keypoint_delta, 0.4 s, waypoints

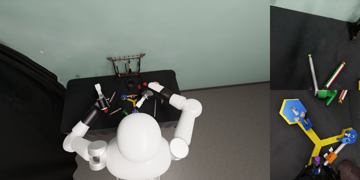R 7 1193 475, -45 90 2, -76 -39 52, 11. L -318 1152 468, -17 85 50, 93 -3 36, 27. Camera 1267, -2 90 44, 100 2 0

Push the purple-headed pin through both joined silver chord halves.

R508504519452474493476482489 L507551517479507489479505468
